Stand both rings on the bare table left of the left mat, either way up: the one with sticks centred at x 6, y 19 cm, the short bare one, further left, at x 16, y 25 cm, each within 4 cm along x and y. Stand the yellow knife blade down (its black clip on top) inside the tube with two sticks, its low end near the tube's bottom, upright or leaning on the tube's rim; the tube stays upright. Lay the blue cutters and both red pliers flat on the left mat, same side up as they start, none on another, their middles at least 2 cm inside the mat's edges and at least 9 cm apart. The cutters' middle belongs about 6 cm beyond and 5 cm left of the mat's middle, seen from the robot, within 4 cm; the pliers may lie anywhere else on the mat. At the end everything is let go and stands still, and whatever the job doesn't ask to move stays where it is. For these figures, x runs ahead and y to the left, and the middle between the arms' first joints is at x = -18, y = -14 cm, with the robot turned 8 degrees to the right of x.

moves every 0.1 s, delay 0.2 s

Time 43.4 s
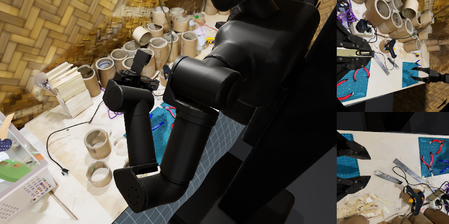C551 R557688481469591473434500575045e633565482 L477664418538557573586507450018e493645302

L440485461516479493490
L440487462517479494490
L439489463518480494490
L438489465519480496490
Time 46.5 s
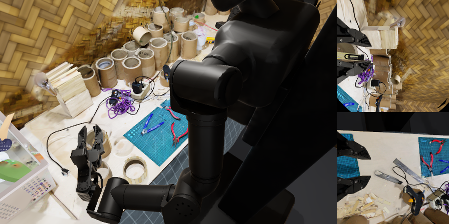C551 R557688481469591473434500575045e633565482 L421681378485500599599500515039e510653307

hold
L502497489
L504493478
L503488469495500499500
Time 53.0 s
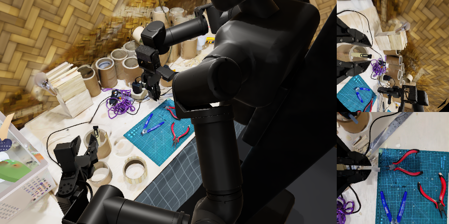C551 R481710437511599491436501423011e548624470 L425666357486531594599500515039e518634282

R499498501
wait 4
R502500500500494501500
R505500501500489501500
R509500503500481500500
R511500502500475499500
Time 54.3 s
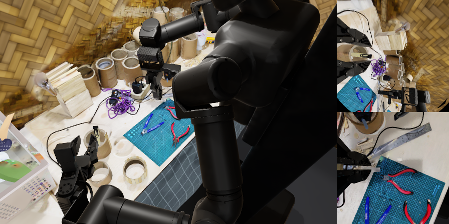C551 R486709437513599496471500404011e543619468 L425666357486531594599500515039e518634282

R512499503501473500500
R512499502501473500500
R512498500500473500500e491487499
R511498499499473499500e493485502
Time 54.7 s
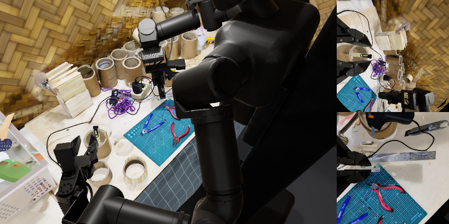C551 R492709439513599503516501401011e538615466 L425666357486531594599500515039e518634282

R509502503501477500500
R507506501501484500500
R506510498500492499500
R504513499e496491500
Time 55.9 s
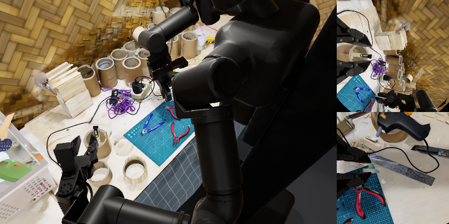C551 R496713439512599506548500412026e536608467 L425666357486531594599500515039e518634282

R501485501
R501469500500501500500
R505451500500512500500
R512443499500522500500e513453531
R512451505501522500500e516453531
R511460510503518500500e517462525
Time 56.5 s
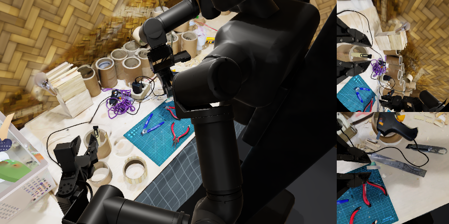C551 R498701437513599503539498408026e537604471 L425666357486531594599500515039e518634282

R506481508503508501500
R502496502
hold
hold
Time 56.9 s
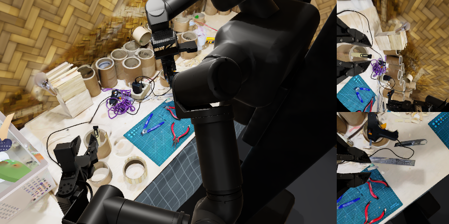C551 R502688438513599503520500402026e542592479 L425666357486531594599500515039e518634282

hold
hold
hold
hold
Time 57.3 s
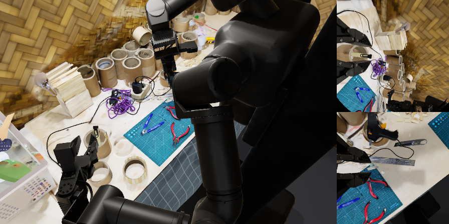C551 R502688438513599503520500402026e542592479 L425666357486531594599500515039e518634282

hold
hold
hold
hold
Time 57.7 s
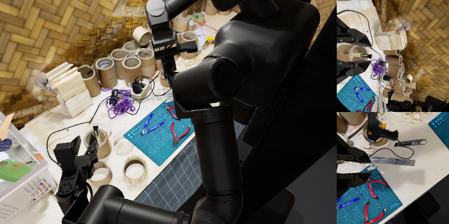C551 R502688438513599503520500402026e542592479 L425666357486531594599500515039e518634282

hold
hold
hold
hold
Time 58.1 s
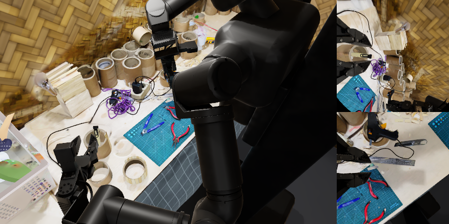C551 R502688438513599503520500402026e542592479 L425666357486531594599500515039e518634282

done
